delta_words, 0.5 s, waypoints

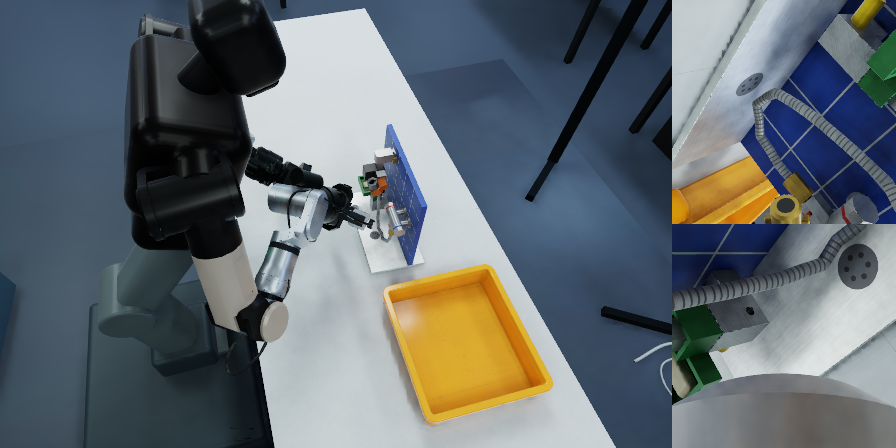R 20 955 741, 41 76 50, -37 65 -67, 20. L -60 970 806, 83 55 -14, 51 -61 61, 31. Camera 1114, 0 81 59, 100 0 0

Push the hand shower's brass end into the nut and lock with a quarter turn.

R right 7 up 69 away 18 tipnear 3 ccw 27 tipright 24 close 20 L left 3 away 1 tipaway 0 open 1
